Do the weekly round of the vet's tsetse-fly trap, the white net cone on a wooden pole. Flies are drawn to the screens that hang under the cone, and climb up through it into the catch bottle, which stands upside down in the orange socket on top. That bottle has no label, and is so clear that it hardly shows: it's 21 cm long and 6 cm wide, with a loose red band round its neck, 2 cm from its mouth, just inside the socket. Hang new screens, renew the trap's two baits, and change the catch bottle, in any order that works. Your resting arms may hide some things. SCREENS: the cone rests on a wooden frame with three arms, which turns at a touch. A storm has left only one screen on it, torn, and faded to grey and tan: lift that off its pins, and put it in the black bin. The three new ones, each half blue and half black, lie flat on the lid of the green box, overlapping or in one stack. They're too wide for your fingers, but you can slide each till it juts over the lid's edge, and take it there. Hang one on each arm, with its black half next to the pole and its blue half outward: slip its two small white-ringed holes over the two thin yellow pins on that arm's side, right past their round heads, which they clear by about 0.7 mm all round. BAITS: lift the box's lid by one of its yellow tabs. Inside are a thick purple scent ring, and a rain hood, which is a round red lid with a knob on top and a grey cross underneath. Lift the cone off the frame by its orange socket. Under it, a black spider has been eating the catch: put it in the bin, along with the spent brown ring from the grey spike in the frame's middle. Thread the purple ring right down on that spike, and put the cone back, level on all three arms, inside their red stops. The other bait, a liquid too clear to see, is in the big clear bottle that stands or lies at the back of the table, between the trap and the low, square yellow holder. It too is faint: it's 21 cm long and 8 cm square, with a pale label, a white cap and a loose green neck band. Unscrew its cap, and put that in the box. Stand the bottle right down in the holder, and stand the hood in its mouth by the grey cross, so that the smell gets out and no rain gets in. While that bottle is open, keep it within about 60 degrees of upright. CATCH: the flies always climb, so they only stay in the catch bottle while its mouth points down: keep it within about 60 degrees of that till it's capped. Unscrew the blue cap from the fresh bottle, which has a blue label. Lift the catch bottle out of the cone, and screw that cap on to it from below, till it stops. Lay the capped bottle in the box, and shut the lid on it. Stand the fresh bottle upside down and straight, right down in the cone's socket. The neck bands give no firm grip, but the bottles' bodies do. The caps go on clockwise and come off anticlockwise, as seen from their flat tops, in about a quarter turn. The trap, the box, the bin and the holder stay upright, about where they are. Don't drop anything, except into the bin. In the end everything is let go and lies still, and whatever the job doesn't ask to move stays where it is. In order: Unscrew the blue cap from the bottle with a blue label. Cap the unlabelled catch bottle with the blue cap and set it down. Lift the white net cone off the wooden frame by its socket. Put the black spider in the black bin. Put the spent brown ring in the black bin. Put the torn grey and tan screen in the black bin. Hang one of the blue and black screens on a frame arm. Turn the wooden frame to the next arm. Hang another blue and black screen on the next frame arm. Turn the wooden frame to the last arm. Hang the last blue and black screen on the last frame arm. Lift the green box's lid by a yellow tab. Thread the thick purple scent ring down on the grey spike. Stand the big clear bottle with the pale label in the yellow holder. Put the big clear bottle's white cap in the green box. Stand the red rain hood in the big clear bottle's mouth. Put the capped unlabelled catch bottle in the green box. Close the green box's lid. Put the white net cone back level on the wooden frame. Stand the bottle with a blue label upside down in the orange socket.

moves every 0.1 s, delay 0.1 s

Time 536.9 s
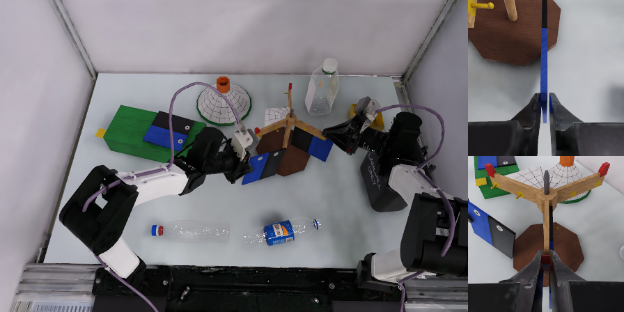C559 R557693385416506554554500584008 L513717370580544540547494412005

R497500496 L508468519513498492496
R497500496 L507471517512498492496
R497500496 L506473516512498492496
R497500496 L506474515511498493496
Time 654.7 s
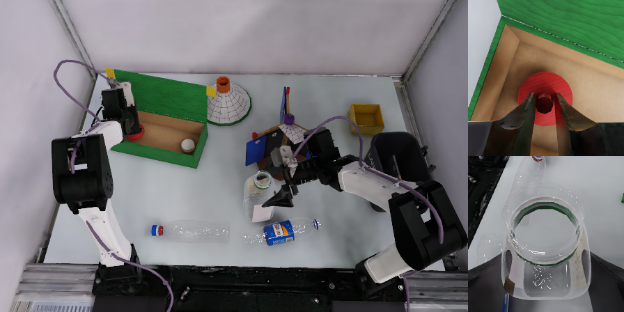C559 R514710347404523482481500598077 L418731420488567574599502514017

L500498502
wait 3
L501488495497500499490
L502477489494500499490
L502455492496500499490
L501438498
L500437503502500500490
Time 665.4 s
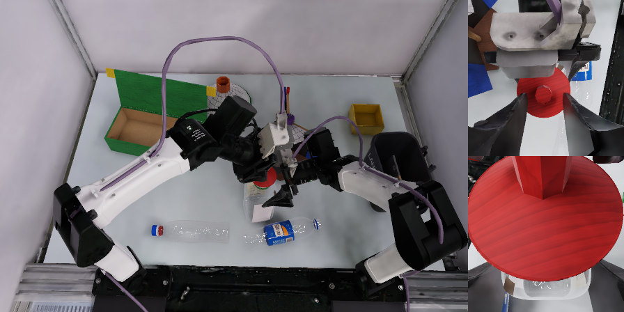C559 R514710347404523482481500598077 L516681347573566514517502402034

L445519488505504511518
L446546484503506518518
R501490498499500499490 L444570479500508525530
R502480496497500499490 L442577479500509528518
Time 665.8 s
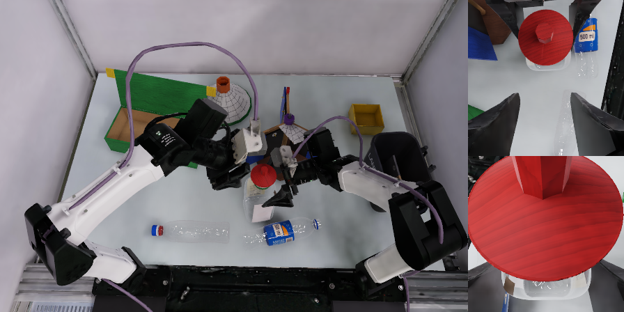C559 R514710347404523482481501598077 L501685344568571515515506401054

R501471498499501499490 L437574478501509529528
R500463500502501501490 L434569477502510528517
R500473499 L434562474501511526513
R501485498 L434559472500512525500
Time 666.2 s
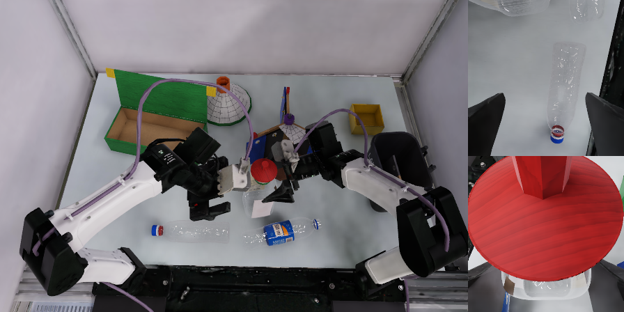C559 R514702348404523483482498598077 L484707336549587507505505400084

R509488501494505495490 L443549475499510522500
R516482505491510491490 L452539478498509518500
R523463512493515491490 L468523487500506513500
R528450516497518490490 L479514493501504509500
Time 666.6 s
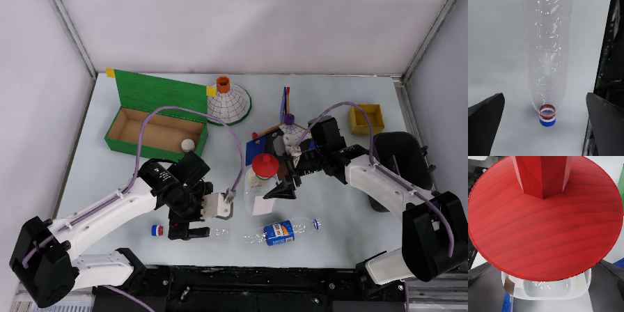C559 R515697349404524485484501599077 L469721328533594501496502400085

R533444512498521490490 L486508497501503506500
R535445508498522490490 L488507497501502505500
R539453501494524489490 L488507497500502505500
R542458498492526488490 L489507496500502505500
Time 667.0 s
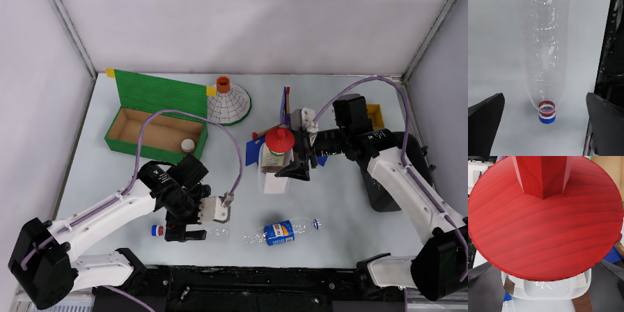C559 R523677354404527503502496600077 L468722328531595501494503400085

R547460497489530488490 L490505497500501505500
R551459497489534489490 L493503498500501503500
R559456503490541491490 L496501499
R564455509492547493490 L498501499
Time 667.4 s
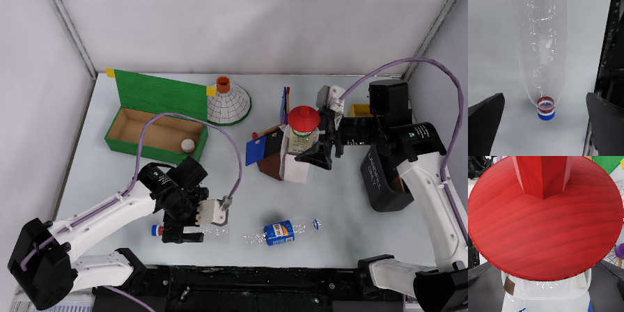C559 R534659355409533527527497596077 L465723327528596501493503400085

R566464526493549496490
R565475541494550499490
R563493558494547501490
R561505570495544502490
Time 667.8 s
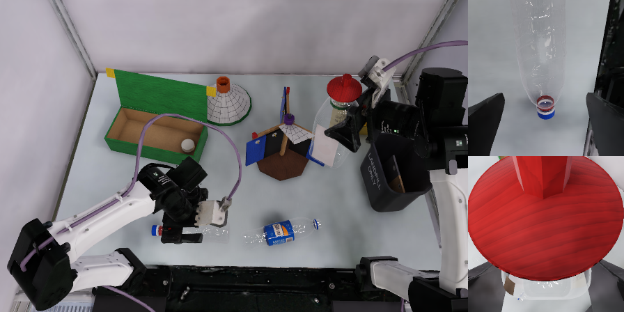C559 R551645362428534561564498577077 L465723327527596501492503400085

R557510579499538502490
R554509581503534501490
R552510579506531500490
R553514577508529500490
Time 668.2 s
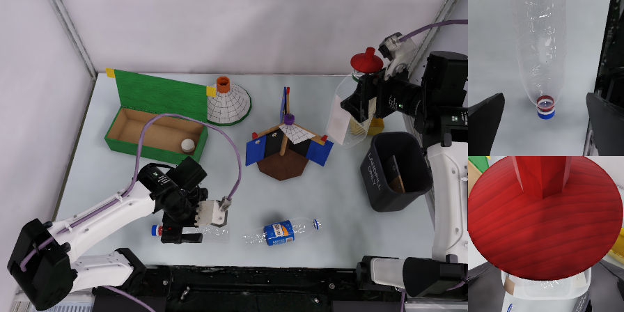C559 R565649383450537578585504552077 L465723327527596501492503400085

R555519575509528500490
R557523573510527499490
R557525571511526499490
R556526570513525498490
